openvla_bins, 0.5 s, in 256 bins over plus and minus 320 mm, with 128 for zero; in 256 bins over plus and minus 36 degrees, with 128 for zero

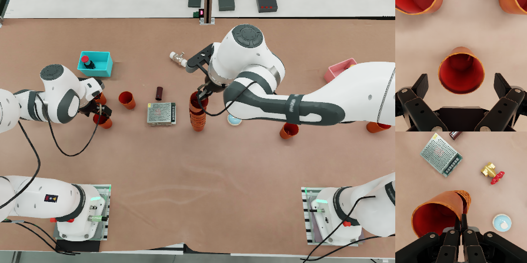R 28 -131 856, -25 23 94, 71 -61 34, 5. L -439 -69 1050, 2 32 95, 99 11 -5, 88. Camera 1061, -1 -32 -95

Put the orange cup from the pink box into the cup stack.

128 129 129 128 126 127 0 128 128 129 128 128 127 255
